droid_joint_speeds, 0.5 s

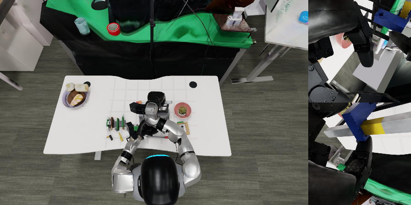R joints -74 -4 60 36 -71 68 61, 388 -25 218, 0 -18 -98, 100 -4 1, 46, tips -9 59 129, -2 115 127, -44 50 62. L joints -11 17 -31 9 -49 2 -13, 265 -20 203, -22 -82 53, -97 26 -1, 49, tips -16 -57 127, -17 -117 126, -52 -47 58. Camera 1 3 1077, 42 -2 -91, -8 -100 -2

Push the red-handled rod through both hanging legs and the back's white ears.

[-0.07, -0.01, 0.01, 0.00, 0.00, 0.00, 0.07, 0.49, 0.000, 0.000, 0.000, 0.000, 0.000, 0.000, 0.000, 0.000, 0.000, 0.06, 0.08, 0.02, -0.10, -0.04, 0.06, 0.01, 0.47, 0.000, 0.000, 0.000, 0.000, 0.000, 0.000, 0.000, 0.000, 0.000]
